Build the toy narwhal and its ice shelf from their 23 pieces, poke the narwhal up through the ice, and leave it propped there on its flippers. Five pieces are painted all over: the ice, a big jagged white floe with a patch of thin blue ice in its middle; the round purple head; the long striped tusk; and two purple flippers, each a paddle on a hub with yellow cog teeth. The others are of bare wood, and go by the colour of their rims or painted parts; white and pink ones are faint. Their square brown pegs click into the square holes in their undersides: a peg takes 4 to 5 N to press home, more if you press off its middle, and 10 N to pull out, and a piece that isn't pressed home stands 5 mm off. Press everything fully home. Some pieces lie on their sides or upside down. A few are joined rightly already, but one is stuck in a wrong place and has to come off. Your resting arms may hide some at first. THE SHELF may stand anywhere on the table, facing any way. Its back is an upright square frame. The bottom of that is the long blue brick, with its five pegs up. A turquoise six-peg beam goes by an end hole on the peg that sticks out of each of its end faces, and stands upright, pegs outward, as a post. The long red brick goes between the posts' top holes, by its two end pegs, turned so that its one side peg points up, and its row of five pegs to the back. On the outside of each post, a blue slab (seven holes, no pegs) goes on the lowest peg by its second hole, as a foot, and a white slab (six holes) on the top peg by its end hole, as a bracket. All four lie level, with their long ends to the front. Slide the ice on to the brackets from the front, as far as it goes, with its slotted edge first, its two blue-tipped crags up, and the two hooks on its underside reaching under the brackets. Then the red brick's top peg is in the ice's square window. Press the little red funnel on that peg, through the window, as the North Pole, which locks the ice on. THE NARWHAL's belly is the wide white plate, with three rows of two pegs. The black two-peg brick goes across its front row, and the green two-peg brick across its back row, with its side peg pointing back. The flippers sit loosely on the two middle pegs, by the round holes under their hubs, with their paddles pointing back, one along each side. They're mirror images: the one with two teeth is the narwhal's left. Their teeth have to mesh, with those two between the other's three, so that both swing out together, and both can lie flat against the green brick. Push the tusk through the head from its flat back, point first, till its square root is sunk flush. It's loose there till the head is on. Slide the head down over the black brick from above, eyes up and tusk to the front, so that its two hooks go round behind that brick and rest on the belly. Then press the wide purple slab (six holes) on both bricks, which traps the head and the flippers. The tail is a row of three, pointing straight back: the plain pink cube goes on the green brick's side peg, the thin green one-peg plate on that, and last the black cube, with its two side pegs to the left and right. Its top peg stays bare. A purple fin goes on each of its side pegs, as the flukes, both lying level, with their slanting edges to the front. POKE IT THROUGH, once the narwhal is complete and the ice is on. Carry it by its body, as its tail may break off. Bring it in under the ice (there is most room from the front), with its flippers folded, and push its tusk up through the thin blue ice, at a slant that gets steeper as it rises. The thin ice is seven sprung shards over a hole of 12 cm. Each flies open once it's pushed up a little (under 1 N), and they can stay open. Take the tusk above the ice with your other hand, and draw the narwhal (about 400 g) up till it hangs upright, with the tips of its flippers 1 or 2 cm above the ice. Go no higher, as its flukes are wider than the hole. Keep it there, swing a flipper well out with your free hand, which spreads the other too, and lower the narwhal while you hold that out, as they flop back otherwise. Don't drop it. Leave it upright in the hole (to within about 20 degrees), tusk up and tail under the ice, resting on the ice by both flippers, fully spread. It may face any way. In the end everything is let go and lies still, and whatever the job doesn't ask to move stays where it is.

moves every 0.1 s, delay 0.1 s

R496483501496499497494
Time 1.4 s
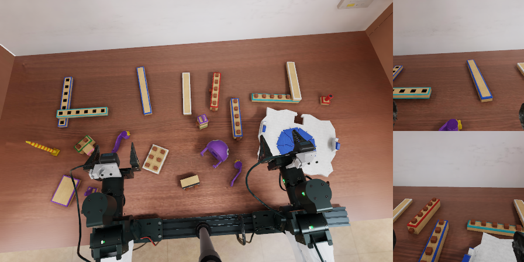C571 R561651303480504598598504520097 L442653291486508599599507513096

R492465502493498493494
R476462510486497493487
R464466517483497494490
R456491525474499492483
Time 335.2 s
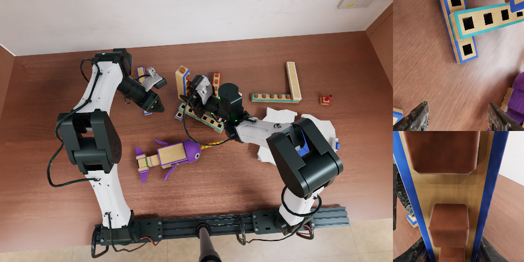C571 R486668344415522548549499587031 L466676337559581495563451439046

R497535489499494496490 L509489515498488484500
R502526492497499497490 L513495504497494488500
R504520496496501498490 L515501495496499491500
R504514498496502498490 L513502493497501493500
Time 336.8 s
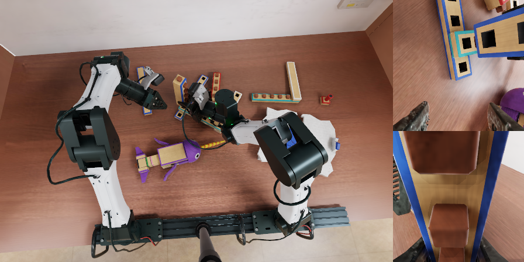C571 R486676342415524546548500588031 L468677338567574496561442446046

R501504499 L507496498500501495500
R500503499 L507496498500500495500
R500503499 L507496499501500495500
R500503499 L507496499500500495500
R500503499 L507496498500500495500
R500503499 L507496498500500495500
R500503499 L507496498500501495500
R500502499 L507495498500501496500
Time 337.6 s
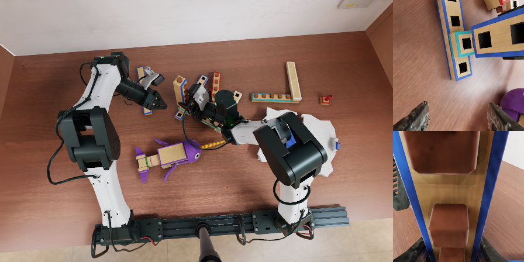C571 R486677342415525546548500588031 L468677338567574497561442446046

L507496499500500496500
L507496499501500496500
L507496499500500495500
L507495498500501495500
R500503501 L504497499500501497500
R500506501 L502499500500500499500
R500507502 L500500500500500500500
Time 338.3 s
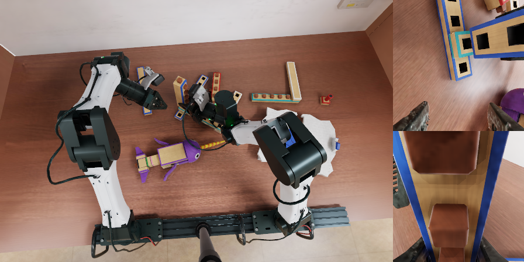C571 R486678342415526546548501588031 L468677338567574497561442446046

R499502502
R499497502
R499494502 L502499500
R499495502 L502499500
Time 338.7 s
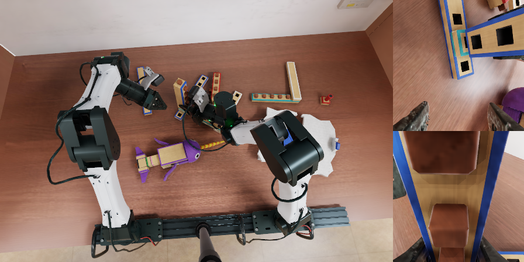C571 R486680342415527546548501588031 L468678338566575496562443446046

R499495502 L502499500
R499495502 L502499500
R499495502 L502499500
R499495502 L502499500
R499496502 L502499500
R500497502 L502499500
R500498501 L502499500
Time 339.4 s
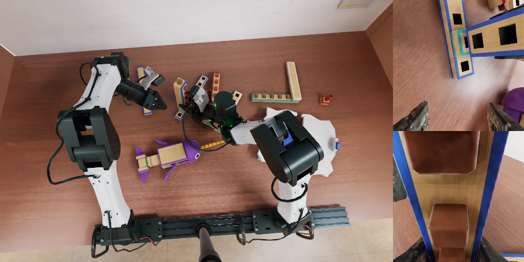C571 R486680342415526546548501588031 L468678338566575496562443446046

R500498501 L502499500
R500498502 L502499500
R500498501
R500498501
R500498501
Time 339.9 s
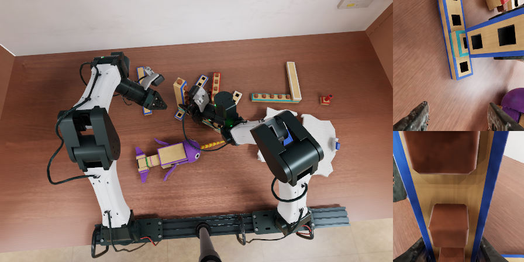C571 R486680342415526546548501588031 L468677338567574497561442446046

R500498501
R500498501
R500498501
R500498501
R500500501
R500501501
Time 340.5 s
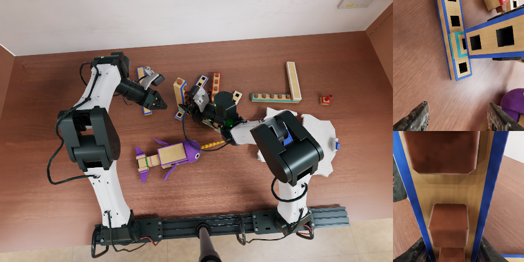C571 R486679342415525546548501588031 L468677338567574497561442446046

R500502501
R500502501
hold
hold
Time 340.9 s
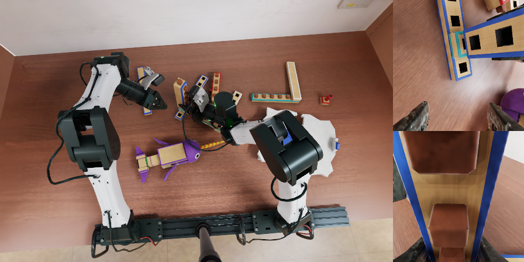C571 R486680342415526546548501588031 L468677338567574497561442446046

hold
hold
hold
hold
R500498502
R500498502
R500498502
R500498501
R500498501
R500498501
R500498501
R500498501
R499498501
R499498501
R499498501
hold
R500499501
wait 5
R500500501
hold
R500502501
R500504500
R500504500
R500504500
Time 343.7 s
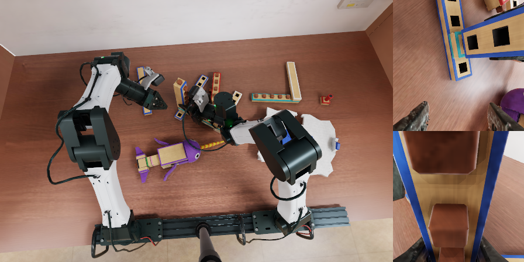C571 R486681342415525546548501588031 L469677338567574496561442446046

R500503500
R500504500
R501504499
R501504499
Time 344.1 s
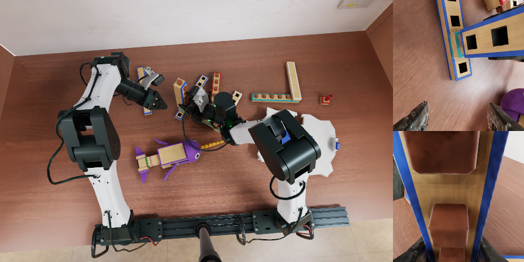C571 R486680343415525546548500588031 L469677338567574496561442446046

R501504499
R501504499
R500504499
R500504499
R500504499
R501504499
R501504499
R501504499
R500504498
R500504498
R501504499
R495482503503499502490
R489460506508496506490
R494468503505498504490
R501481498501500501490
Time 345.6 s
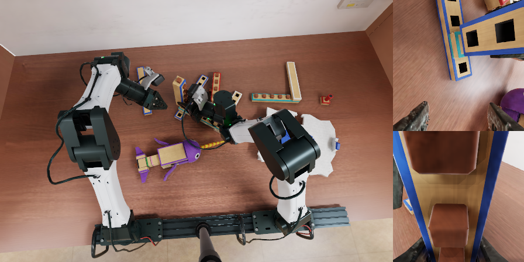C571 R484677344414521546547498588031 L469677338567574496561442446046

R506492493498502499490
R507493493498502499490
R506488493
R506484495500503500490
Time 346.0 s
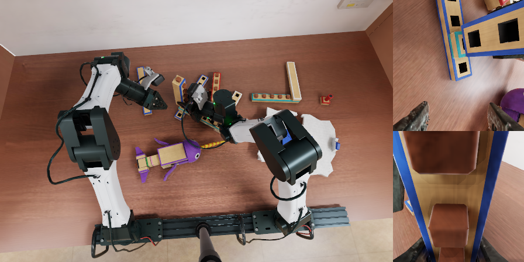C571 R485678343415524546547500588031 L469677338567574496561442446046

R505485496
R505490496500502500490
R505497496
R504499496
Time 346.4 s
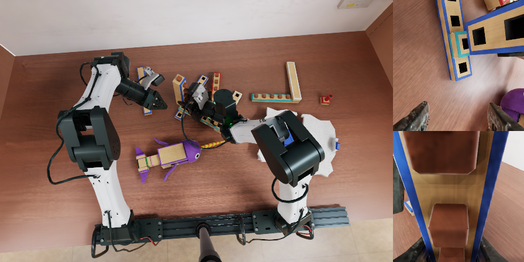C571 R485677344415524547549500587031 L469677338567574496561442446046

R504499495
R504500495
R504500496
R504500496
R503500496
R503500495
R503500495
R504500496
R504500496
R504500496
R504500496
R504500496
R503498497
R502496498
R501494499
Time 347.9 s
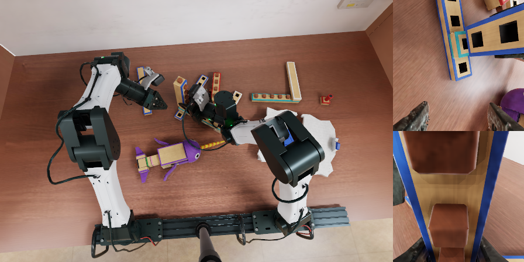C571 R486679343416526547549501587031 L469677338567574496561442446046

R500493500
R500492500
R500492500
R500495500
R500498500
R500502500
R500506500499500500490
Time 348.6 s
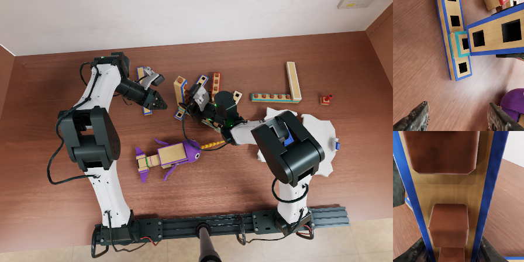C571 R486678343415524548549500587031 L469677338567574496561442446046

R500508499
R500509499
R500509499
R500509499
R500509499
R500509499
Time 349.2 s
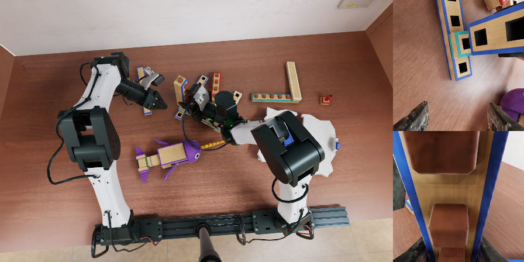C571 R486678343415524548549500587031 L469677338567574496561442446046

R500508499
R500505499
hold
hold
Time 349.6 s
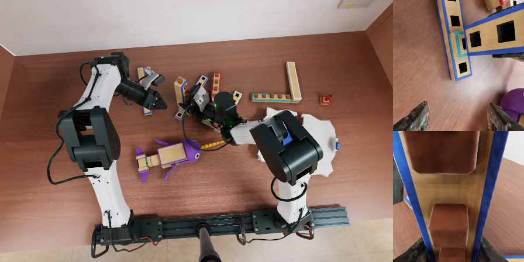C571 R486679343416525548549501587031 L469677338567574496561442446046

hold
hold
R500502499
R500502499
R500502499
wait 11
R500502499
R500504499
R500504499499500500490
R500503500
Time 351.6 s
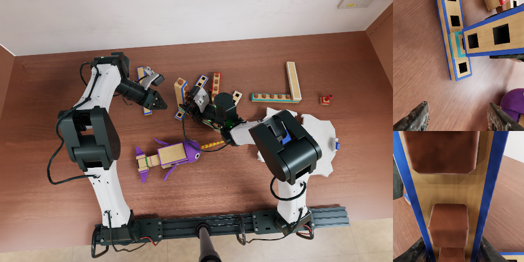C571 R486681342416525548549501587031 L469677338567574496561442446046

R500504500
R500504500
R500504500
R500503500
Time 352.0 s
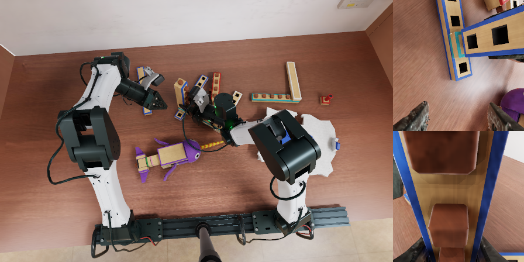C571 R486681342416525548549501587031 L469677338567574496561442446046

hold
hold
hold
R502515497498500497490
R504530494497500495490
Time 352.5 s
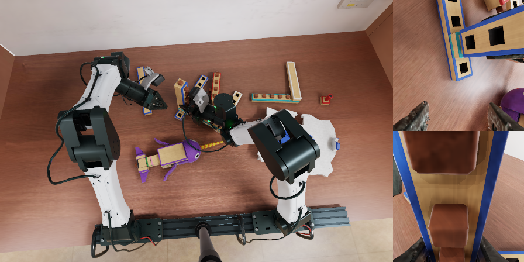C571 R486682342416526547549502587031 L469677338567574496561442446046

R505530494497500495490
R507537491494500493490
R509543489492500491490
R509543489492500491490
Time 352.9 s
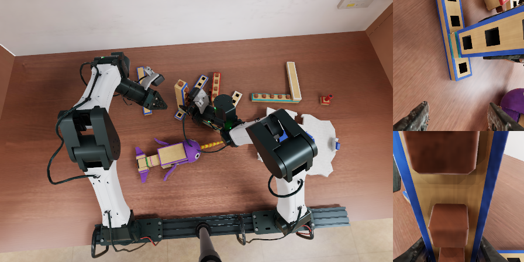C571 R486683342416525548549501587031 L469677338567574496561442446046

R508540490492500492490
R504518496496500496490
R499497501501500501490
R500498501
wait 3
R500500500500500500516
R500500501500500500516
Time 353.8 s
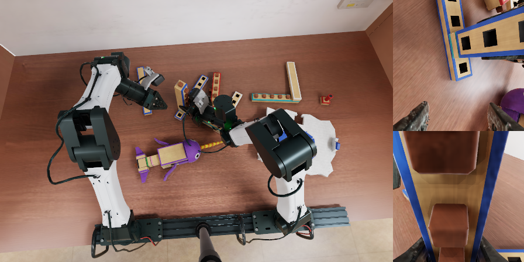C571 R486683342416525548549500587032 L469677338567574496561442446046

R500500501500500500514
hold
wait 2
R518481492502499499500
R537461484504498499500
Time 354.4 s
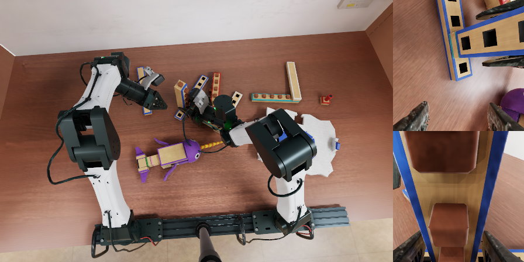C571 R487684341416526547549501587046 L469677338567574496561442446046

R533455485501504499500
R519450495501510501500
R516464498496518499506
R523475499491524496506
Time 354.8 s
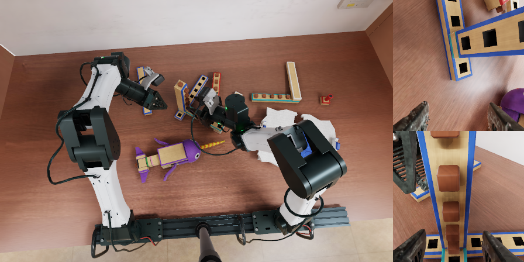C571 R495674337420530552555503583048 L469677338567574496561442446046

R531465511492531497508
R535453524495536499506
R539462529495539498508
R540472531494540498505
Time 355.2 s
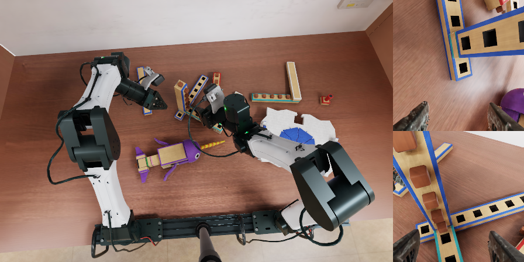C571 R505670339442546567578508562059 L469677338567574496561442446046

R538495530491541496507
R535512529489541494505
R525517528490539494500
R519521524491537495500
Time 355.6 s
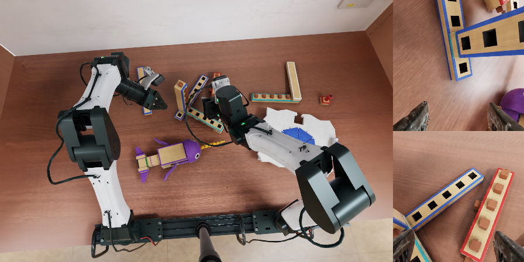C571 R514676346476563574596506527065 L469677338567574496561442446046

R510512519496531497500
R504504517499527498500
R502498513500521499500
R501495512502516500500
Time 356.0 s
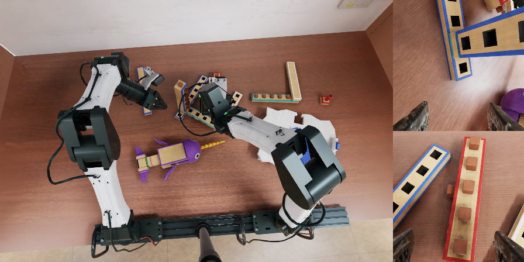C571 R516684349499571570600500501065 L469677338567574496561442446046

R504497506502511500500
R507503500501507499500
R506502498501504499500
R505502498
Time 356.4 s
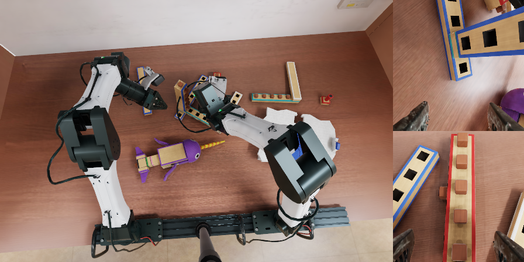C571 R517685350504571570600501493065 L469677338567574496561442446046

R505502498
R504501498
R504500498
R503500498
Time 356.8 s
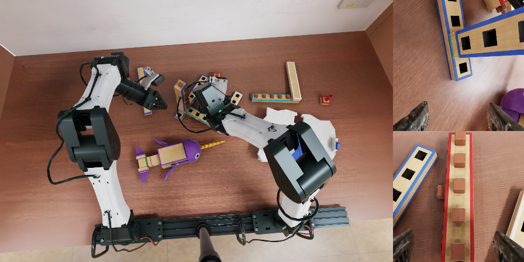C571 R517686349505571570600501492065 L469677338567574496561442446046

R503500499
R503500499
R503500499
R503500499
R503500499
R503500499
R503500499
R502500499
hold
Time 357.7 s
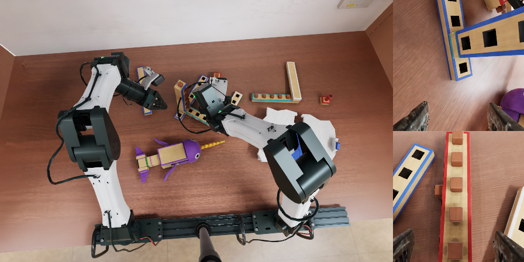C571 R518686349506570571600500491065 L469677338567574496561442446046

hold
hold
hold
R499501515501499502500
R499502530502498503500
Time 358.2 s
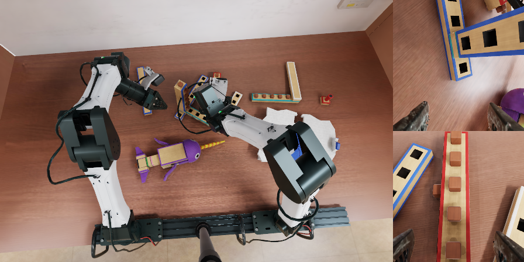C571 R517686350506570571600500491065 L469677338567574496561442446046

R498504535502497503500
R501507536502497502500
R501507531501497502500
R500509526500497501500
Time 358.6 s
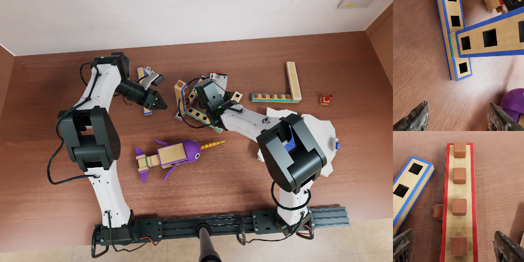C571 R517690358505569573600503491065 L469677338567574496561442446046

R500505520
R500502512
R500500507501499500500
R501501504
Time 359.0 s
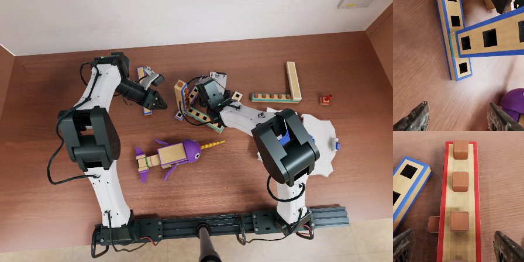C571 R517693360504569572600503492065 L469677338567574496561442446046

R502504501499500499500
R503507498498500498500
R504509497498500498500
R505510496497501498500
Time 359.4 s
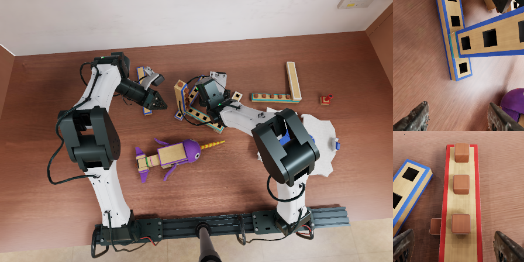C571 R517693360504569573600503492065 L469677338567574496561442446046

R504510495497501498500
R503508496
R503508496
R502507496
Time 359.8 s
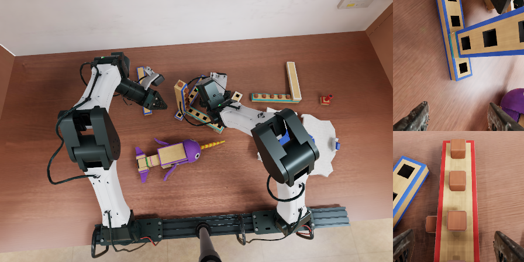C571 R518694360505569572600502491065 L469677338567574496561442446046

R502507497
R502506497
R502506497
R502506497
R502506497
R502506497
R502506498
R501505499
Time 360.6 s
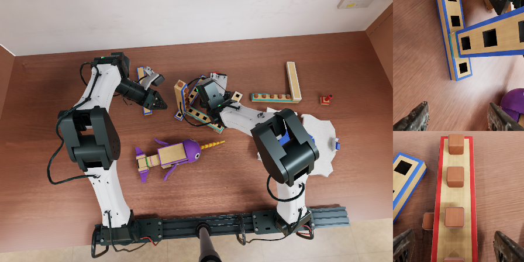C571 R518695359506570571600501491065 L469677338567574496561442446046

R501503499
hold
R500501500500500499460
R500501500500500499460
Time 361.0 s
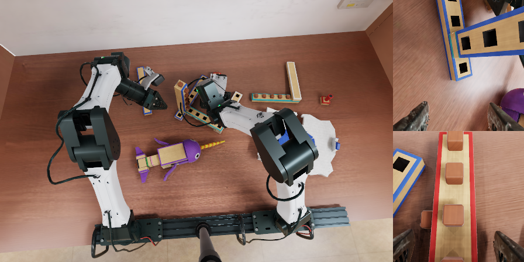C571 R518695359506570571600501491045 L469677338567574496561442446046

R500501500500500500460
R500501500500500500469
R500501500500500500469
R500501500500500500469
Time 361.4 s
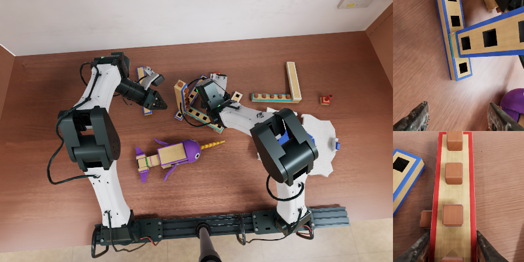C571 R518695359506570571600501491031 L469677338567574496561442446046

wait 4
R501476507501497500490 L500493501502498500500
R501450514503495501490 L501486502504496500500
R510455505499487492490 L501485501505495499500
R518463496496479485490 L502481501507495499500
R522461495496472478490 L503480501509495498500
